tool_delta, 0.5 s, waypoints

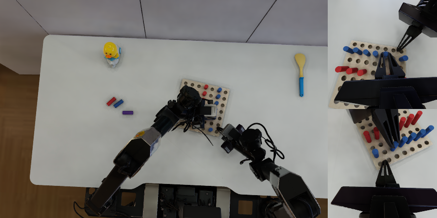R 210 1275 103, -59 62 51, 65 -2 76, 0. L 182 1257 153, 80 60 -4, -5 -1 -100, 12. Camera 1302, 0 99 14, 100 0 0

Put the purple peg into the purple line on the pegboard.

R492498503501497501500 L501500499500500500515
